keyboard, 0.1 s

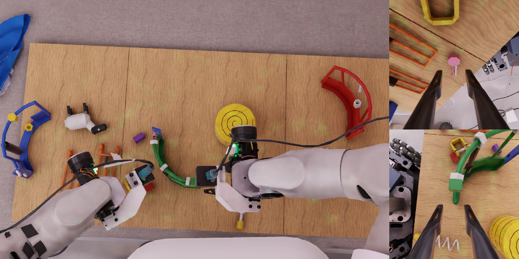R 22 934 75, -64 77 -2, -2 1 100, 25. L -158 1004 44, -6 100 -4, 48 -1 -88, 28. Camera 1058, 0 98 18, 100 0 0

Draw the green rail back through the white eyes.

R> r4 e1 l3
